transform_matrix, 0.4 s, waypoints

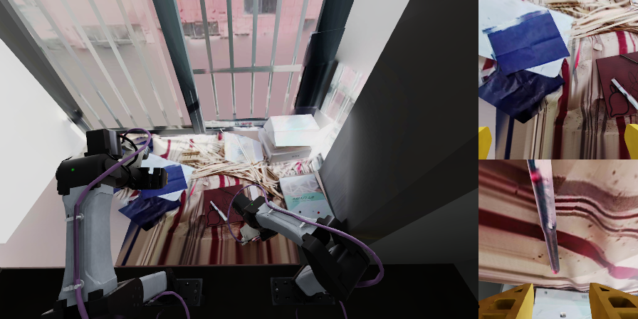R 208 -129 56, 18 -32 -93, 91 41 4, 35. L 277 278 321, 50 1 -87, -1 -100 -1, 93. Camera -54 -26 821, 63 1 -78, -1 -100 -2
right matrix: -0.367 0.912 0.183 0.208 0.856 0.408 -0.318 -0.129 -0.365 0.040 -0.930 0.056; gripper: 0.035
left matrix: 0.865 -0.007 0.502 0.277 -0.014 -1.000 0.009 0.278 0.501 -0.015 -0.865 0.321; gripper: 0.093

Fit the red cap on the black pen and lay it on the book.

right matrix: -0.409 0.895 0.179 0.203 0.816 0.446 -0.367 -0.136 -0.408 -0.004 -0.913 0.036
